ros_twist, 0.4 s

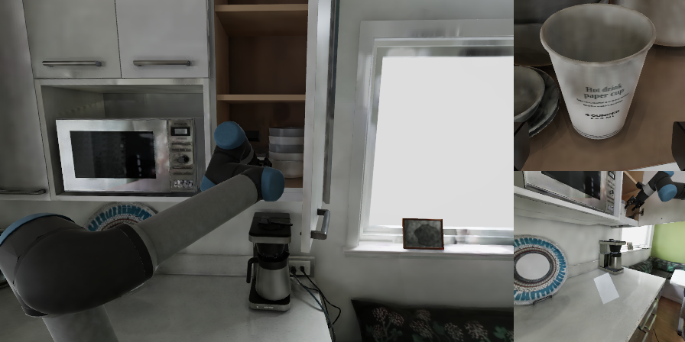R 565 -169 611, 84 -21 -49, -24 -97 0, 85. Camera -419 -169 803, 98 -1 -19, -1 -100 0

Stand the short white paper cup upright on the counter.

twist: {linear: {x: 0.000, y: -0.002, z: -0.002}, angular: {x: 0.00, y: 0.00, z: -0.01}}
gripper: {position: 0.085}
